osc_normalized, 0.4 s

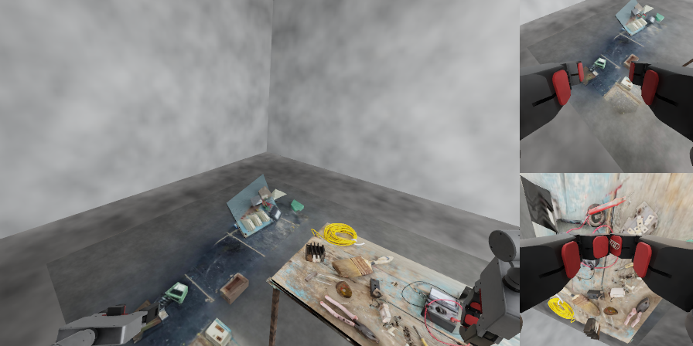R 588 -696 90, 23 -17 -96, -79 55 -28, 2. L 702 437 -8, 74 4 -67, 2 -100 -3, 106. Base. Camera 121 1 824, 92 -2 -40, 0 -100 3

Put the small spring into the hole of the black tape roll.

[0.034, -0.069, -0.001, 0.006, -0.001, 0.012, 0.97, 0.000, 0.000, 0.000, 0.000, 0.000, 0.000, -1.00, 0.000, 0.000, 0.000]
